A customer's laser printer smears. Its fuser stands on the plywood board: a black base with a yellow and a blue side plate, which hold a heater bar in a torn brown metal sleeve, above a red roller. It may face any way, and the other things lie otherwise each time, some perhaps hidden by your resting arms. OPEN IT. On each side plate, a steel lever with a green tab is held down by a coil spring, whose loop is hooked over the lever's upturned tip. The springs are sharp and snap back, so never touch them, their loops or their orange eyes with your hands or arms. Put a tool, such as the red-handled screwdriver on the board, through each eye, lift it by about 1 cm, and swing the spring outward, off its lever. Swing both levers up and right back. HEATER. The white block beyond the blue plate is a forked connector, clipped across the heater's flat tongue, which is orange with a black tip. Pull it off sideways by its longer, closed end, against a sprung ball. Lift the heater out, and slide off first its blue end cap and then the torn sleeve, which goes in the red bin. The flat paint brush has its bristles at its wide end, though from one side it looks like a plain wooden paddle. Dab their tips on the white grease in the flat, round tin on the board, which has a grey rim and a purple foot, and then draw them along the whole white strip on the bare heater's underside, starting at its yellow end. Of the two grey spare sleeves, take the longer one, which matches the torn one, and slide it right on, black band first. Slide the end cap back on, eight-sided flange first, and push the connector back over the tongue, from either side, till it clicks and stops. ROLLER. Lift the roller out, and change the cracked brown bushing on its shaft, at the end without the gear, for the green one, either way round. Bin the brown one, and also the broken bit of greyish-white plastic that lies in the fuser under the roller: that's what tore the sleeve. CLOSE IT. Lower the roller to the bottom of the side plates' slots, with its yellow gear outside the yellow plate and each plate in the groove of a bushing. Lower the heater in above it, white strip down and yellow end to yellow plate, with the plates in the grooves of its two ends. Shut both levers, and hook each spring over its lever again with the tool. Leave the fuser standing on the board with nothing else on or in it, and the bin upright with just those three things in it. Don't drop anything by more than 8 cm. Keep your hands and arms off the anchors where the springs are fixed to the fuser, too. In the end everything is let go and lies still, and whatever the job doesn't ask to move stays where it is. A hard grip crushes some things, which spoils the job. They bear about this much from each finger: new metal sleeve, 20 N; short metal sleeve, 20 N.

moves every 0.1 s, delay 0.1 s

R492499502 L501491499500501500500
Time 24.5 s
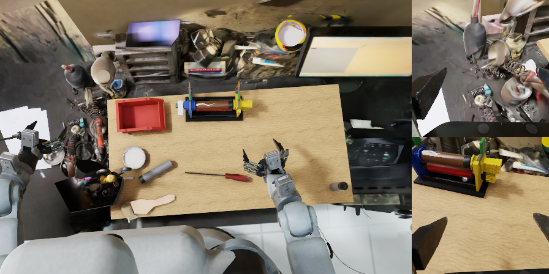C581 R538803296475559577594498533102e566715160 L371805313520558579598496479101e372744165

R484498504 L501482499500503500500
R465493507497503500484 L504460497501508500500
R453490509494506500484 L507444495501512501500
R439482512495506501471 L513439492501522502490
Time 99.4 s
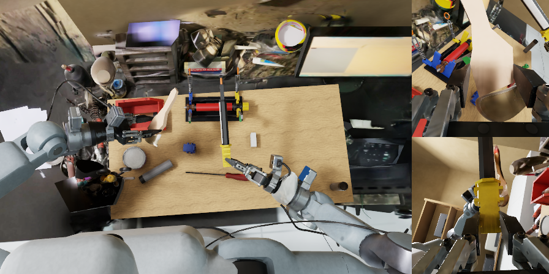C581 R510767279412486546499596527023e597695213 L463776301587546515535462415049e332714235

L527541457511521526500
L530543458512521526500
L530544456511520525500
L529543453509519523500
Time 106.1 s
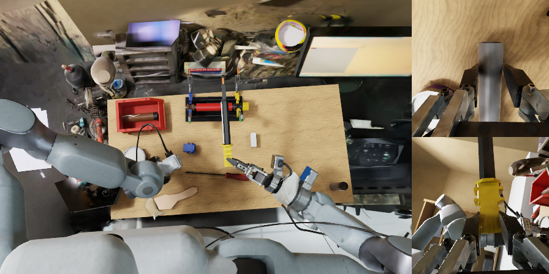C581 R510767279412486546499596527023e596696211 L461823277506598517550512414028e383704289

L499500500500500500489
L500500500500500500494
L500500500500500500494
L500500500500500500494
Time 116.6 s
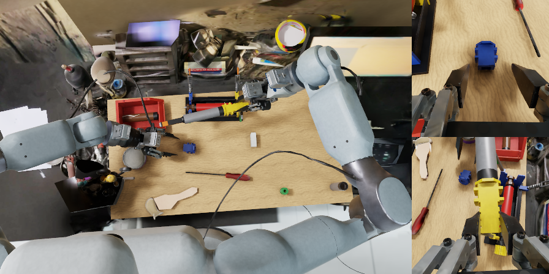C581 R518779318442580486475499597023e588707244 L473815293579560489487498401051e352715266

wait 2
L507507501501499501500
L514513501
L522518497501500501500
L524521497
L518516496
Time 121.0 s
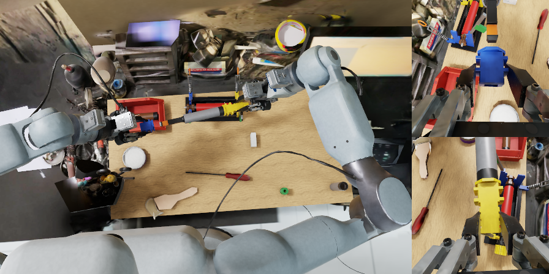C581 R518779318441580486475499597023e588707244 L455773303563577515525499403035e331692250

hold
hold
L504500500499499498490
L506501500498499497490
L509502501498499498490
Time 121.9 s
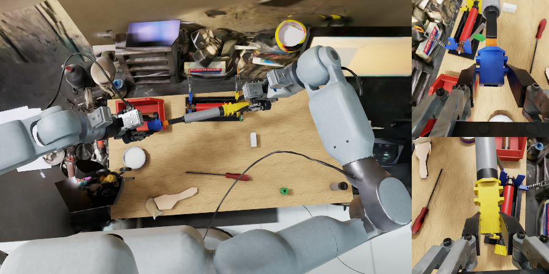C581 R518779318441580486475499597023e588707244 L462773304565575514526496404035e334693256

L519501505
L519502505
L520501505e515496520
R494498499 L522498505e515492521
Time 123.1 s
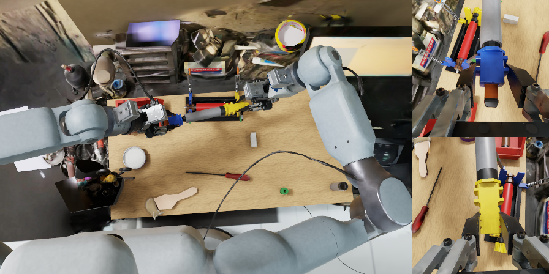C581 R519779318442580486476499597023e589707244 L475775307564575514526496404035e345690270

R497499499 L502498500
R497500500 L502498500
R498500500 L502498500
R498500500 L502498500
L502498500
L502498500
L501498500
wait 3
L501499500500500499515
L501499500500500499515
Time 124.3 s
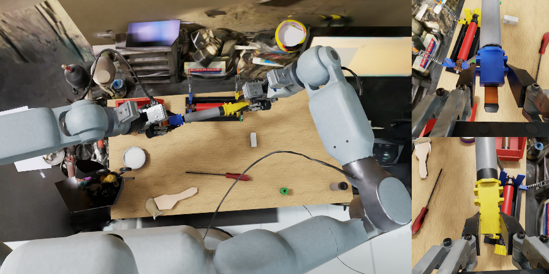C581 R518779318441580486475499597023e588707244 L476775308565575514526496404035e345690270

L500500500500500500513
L496504499
L496504499
L496504500
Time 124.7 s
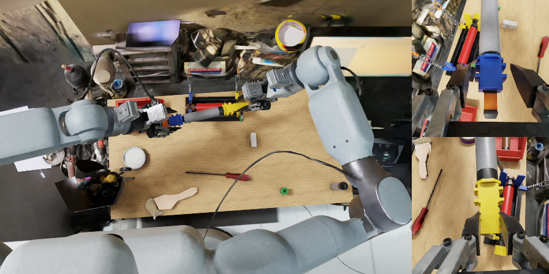C581 R518779318441580486475499597023e588707244 L477773308566574515526496404048e344689269

L496505500
L491499498
L485492497
L477481496
Re504487502 L474474494e481470482
R500500492e508481496 L480457497499501502500e486462486
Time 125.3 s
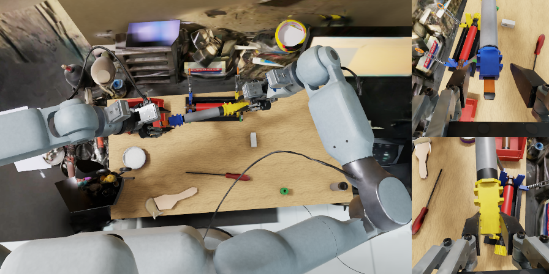C581 R518779318441580486475499597023e589705242 L470765306566574515526496404048e340683265

R500500486501502499490 L486446500499503503500
R496502469501503499490 L497439510501504504500
R494504454500504499490 L505439515501504505500
R493514451499505498490 L516454520502505504500
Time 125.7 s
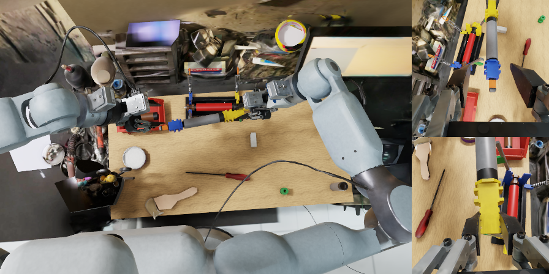C581 R518780308442581491481498598023e594697236 L469741307563577509520496402048e341669265

R492524454499505498490 L520472524502504504500e530463525
R493539467499505498490 L524504525500504505500e539470531
R495550480499506498490 L525526529500504506500
R496556489499506499490 L522551526499504506500
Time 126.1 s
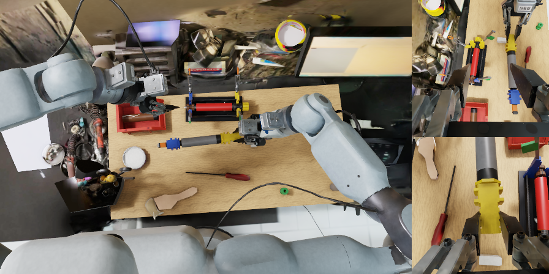C581 R516792297444583495489498599023e597690228 L480735315561579507512499401048e352660275

R498557492499506499490 L522562523499503505500
R499549496500506499490 L517571517498502505496e541519527
R499541496500504499490 L515571515498502504500e539521523
R499530498 L510573516499502504500
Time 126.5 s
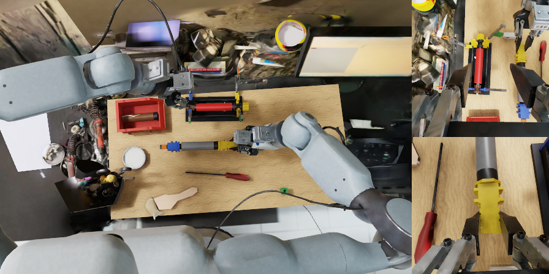C581 R515813294445584500497498600023e595699230 L492758322558582503505499400047e369666287

R500523499e494519499 L510573513499502504500
R501516501e496515498 L509574510499501504500
R500510501 L509573509499501503500
R500504501500501500516 L507565508499500503500
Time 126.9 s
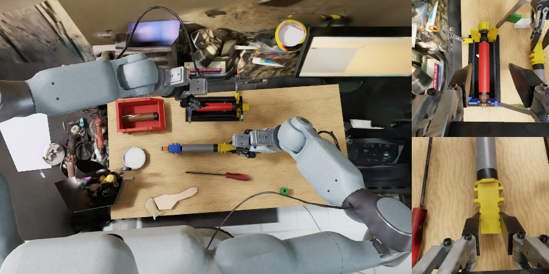C581 R516822294446584500498498600023e593705230 L499786326556583500500500400045e384679293

R499501501500501500516 L505556507499499503500e520546499
R499500501500500500514 L503538505e511537496
R499500501500500500505 L502525502498498502500
L500511503
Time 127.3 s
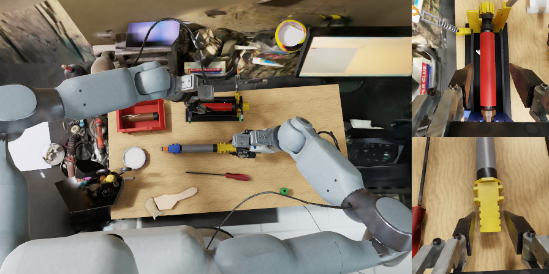C581 R516822294446584500498499600037e593706230 L503804328554584499500499400045e392694294

L496506502
L494505501
L494505501
L494505501
L494505501
L494505500
L494505500
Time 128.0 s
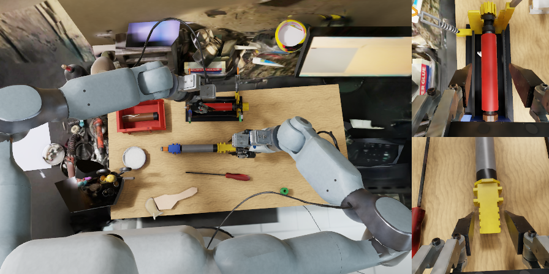C581 R515822294446584500498498600038e592706230 L504805328554584499500499400045e393695294

L496504500
L496503500
L496503500
L496503500
L496503500
L496503500
L497503500
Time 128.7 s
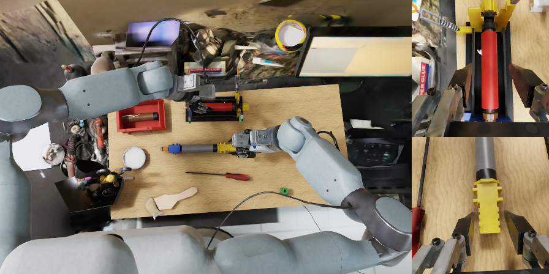C581 R515822294446584500498498600038e592706230 L503805328553585499500499400045e393695294

L498502500
L499502500
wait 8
R504494500 L502505500
R507488500 L505511499
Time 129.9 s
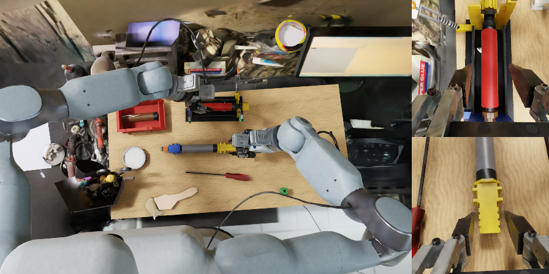C581 R516822294446584500498499600038e593704230 L503807328553585499501499400045e394697293

R510483501 L511519498500501499500
R510480500 L514525499e514528494
R508484500 L512524500e512529493
R505490500 L512518501
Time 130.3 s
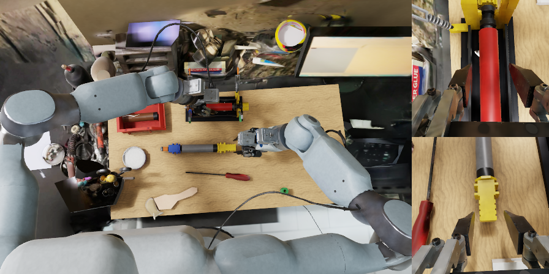C581 R521815294446584500498498600038e595700228 L507816327553585499499499400045e399703292

R501495499 L509509502
R500498499 L506505502
L503502502499500499460e500509496
L502500500499500499460e498508497
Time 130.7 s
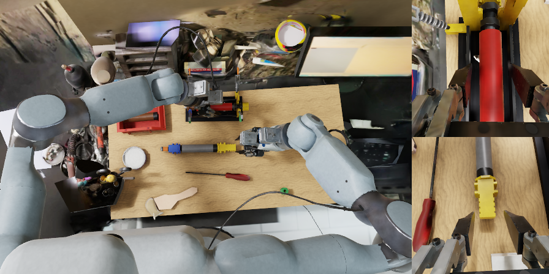C581 R521814294446584500498498600038e595698228 L510819327553585498499499400033e402708291

L501499501500499499468
L500499500500500500475
L500499500500500500475
L500499500500500500475
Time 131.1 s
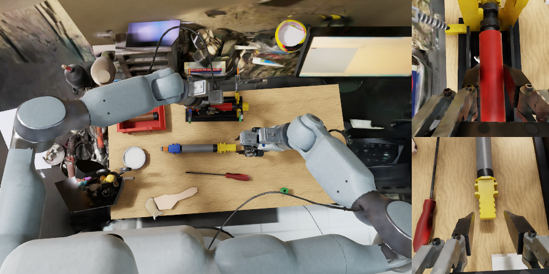C581 R521814294446584500498498600038e595698228 L510819328553585498499498400026e401708291

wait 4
L501491500
L501483501
L501475501
L501471501e487492502
L502468501e487492501
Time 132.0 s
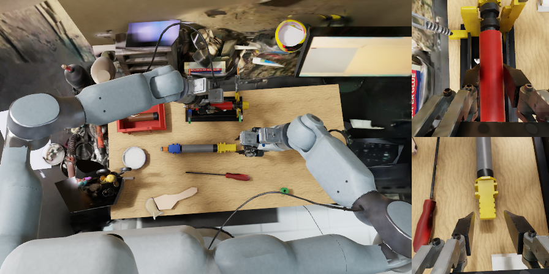C581 R521814294446584500498498600038e595698228 L509811328552585498500498400026e398705291

L504468500
L502462499501503498490
L499457498502506497490
L495448496505516495490
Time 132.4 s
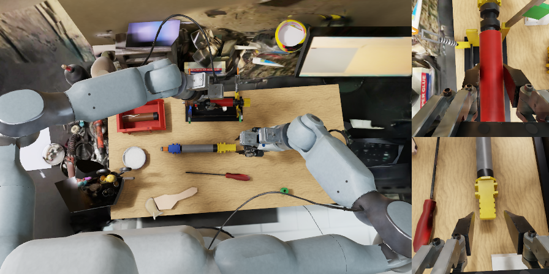C581 R521814294446584500498498600038e595698228 L509797327554584497496499400026e393698293

L492443492508526493490
L486450493512530494490
L483459491513531494490e481478498
L482467487514532496490e482486497
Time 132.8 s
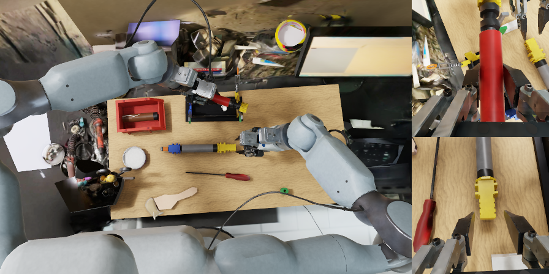C581 R521814294446584500498498600038e595698228 L505779324558581487460514409026e386686294

L483469488515531496490
R496492499 L483474486516531496490
R492485497501498500500 L479481485517531498490
R486468489506492499500 L476492483517530500490
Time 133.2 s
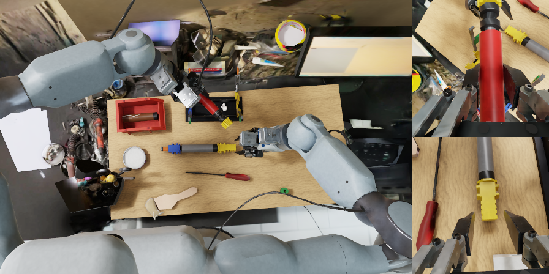C581 R519812293446584500497499600038e596694227 L495767318552582479422536448026e379679292

R482454482510488498500 L476497482518530500490e484494494
R477442475514482498500 L476505481520529502490e482500493
R474437471516477497500 L479509479520528502490
R471433475517476496500 L481515476520528502490
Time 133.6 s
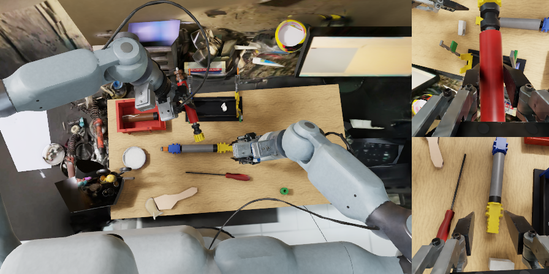C581 R514794286449586503478483596038e598680223 L486769313542589484409542492026e374676290

R468432481518475496500 L478522478521527504490
R465433492519472496500 L478528477522526506490
R463436501520471495500 L480530477523525506490
R462447521521470494500 L481534476523523506490
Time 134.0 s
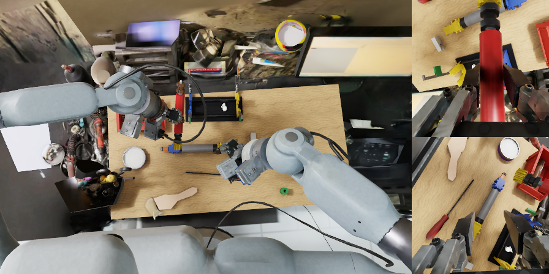C581 R500764280454589508439462569038e597672221 L475780307531595505415526545026e369676288

R462458533521469493500 L481537475523522507490
R464476546520472494500 L481534475518517507490
R467492552518473494500e466592565 L481531477513512506490e497520498
R472508545512481496500e467562552 L485520483508507504490e495517496
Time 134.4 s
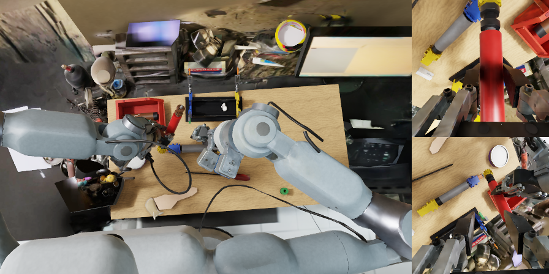C581 R488755292460591513414458529038e594695234 L469792301527593525427503568026e367680287

R476517538508488497500 L487513484503503502490
R487520521503494497500 L494504493
R491516510e496498511 L497502496
R497509505e502491505
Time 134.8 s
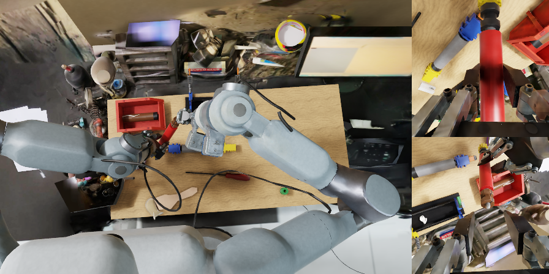C581 R479761305461591515409459510038e584712249 L465796296526592529430497572026e365684286

R501503503
R501500502
R501500502
R501500502
R501500502
R501500502
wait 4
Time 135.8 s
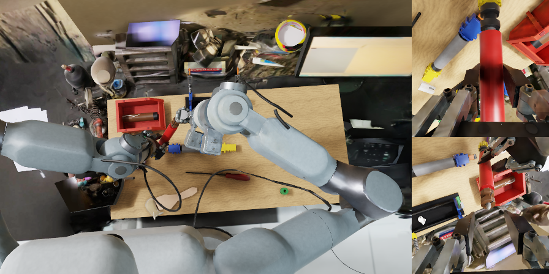C581 R479762305461591515409460511038e584710250 L465796296526592529430497572026e365684286

R496508501502499501500
R492517502503498501500
R489526498
R486529500500498501500e494508504
R490522500e496503505
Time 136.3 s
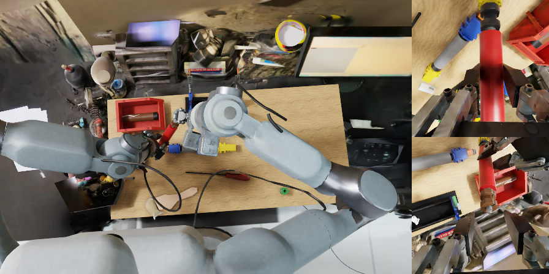C581 R475771307460590518410458507038e583713250 L465796296526592529430497572026e365684286

R494514500
R496505501500500500462
R498502499500500500462
R499500499500500500475
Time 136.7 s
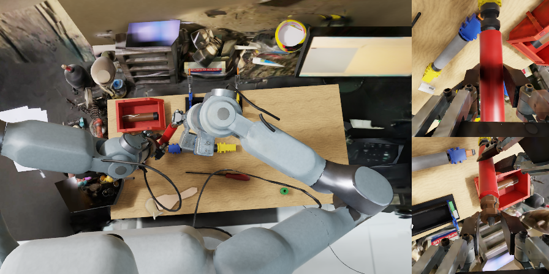C581 R474774308460590518409458507024e582714251 L465796296526592529430497572026e365684286

R499500499500500500479
R499500499500500500479
R499500499500500500479
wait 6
R503494502
R506488505
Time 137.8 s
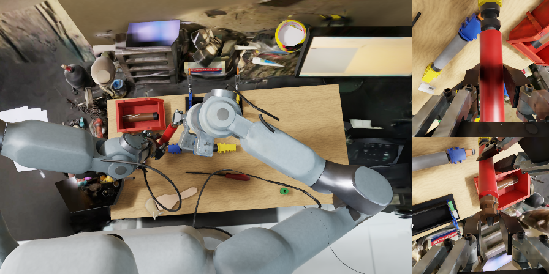C581 R474774307460590517409458507022e582714251 L465796296526592529430497572026e365684286

R510481510
R511477512
R512475515500500500490
R512474517499501499490e504479510
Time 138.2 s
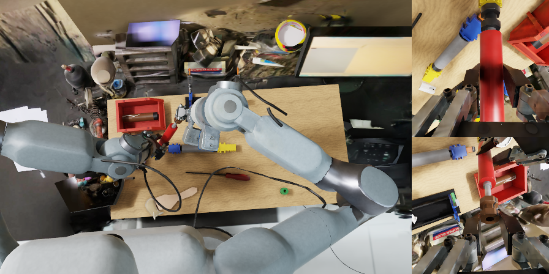C581 R477766310460590516409458507022e582710254 L465796296526592529430497572026e365684286

R502485517495504496490e492486526
R492497514492505494490
R472515508488506493490
R461529507487508491490e451509553
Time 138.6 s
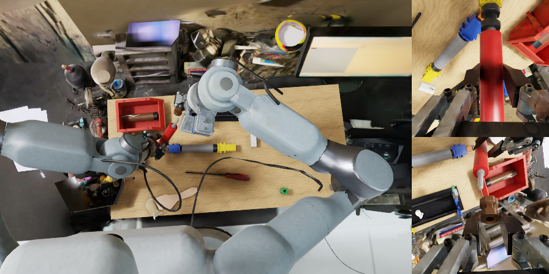C581 R474764315468594508407467518022e574709266 L465796296526592529430497572026e365684286

R452540502486508491490e444506552
R455545504487508489490
R457550502487508489490
R460552502487509489490e435505531
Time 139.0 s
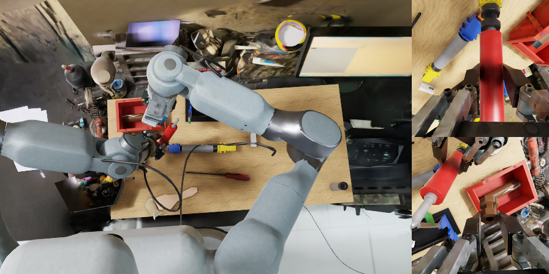C581 R453782315481598492407485533022e551714284 L465796296526592529430497572026e365684286

R473554503490508490490e447501522
R482553506493506491490
R494548504496504494490
R499542502
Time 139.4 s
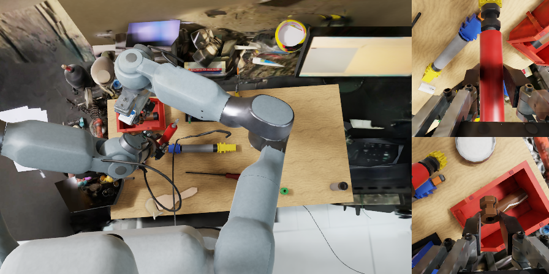C581 R444800315491598482409498540022e533716291 L465796296526592529430497572026e365684286

R504535501e496495504
R501529500e495490507
R504519505
R503512503
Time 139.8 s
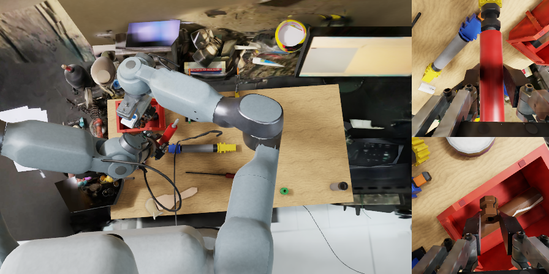C581 R444814315491598482409500541022e529717292 L465796296526592529430497572026e365684286

R501506502500500500514
R500502501500500500512e499494503
R500500501500500500510e500493503
R500499503
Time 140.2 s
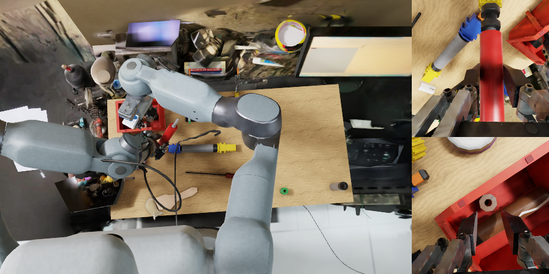C581 R444816315492598481409500541032e528716292 L465796296526592529430497572026e365684286

hold
hold
hold
hold
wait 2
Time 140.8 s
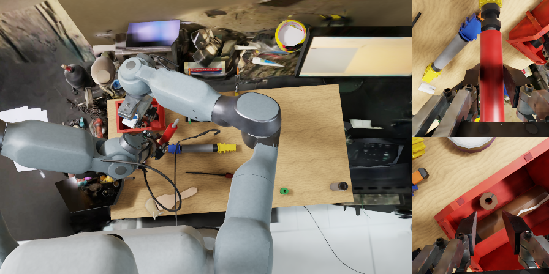C581 R444816315492598482409500541033e528715292 L465796296526592529430497572026e365684286

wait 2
R501492500
R501484501
R502469502
R501457503501501501500e512469511
